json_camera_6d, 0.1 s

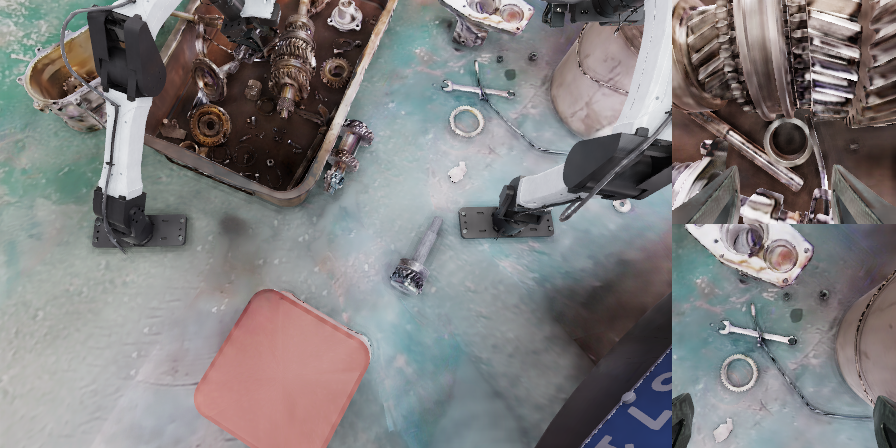R 406 -354 704, -1 -21 98, 100 -3 1, 98. L -175 -437 972, 45 27 85, -18 96 -21, 53. Camera 894, -1 -27 -96
{"right": {"position": [0.406, -0.354, 0.704], "rotation": [-0.028, -0.978, -0.206, 1.000, -0.030, 0.006], "gripper": 0.098}, "left": {"position": [-0.175, -0.437, 0.972], "rotation": [0.874, 0.057, -0.482, -0.178, 0.961, -0.209], "gripper": 0.053}}

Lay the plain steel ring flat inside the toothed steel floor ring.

{"right": {"position": [0.406, -0.354, 0.704], "rotation": [-0.028, -0.978, -0.207, 1.000, -0.030, 0.006], "gripper": 0.098}, "left": {"position": [-0.168, -0.434, 0.982], "rotation": [0.876, 0.030, -0.481, -0.163, 0.958, -0.238], "gripper": 0.053}}
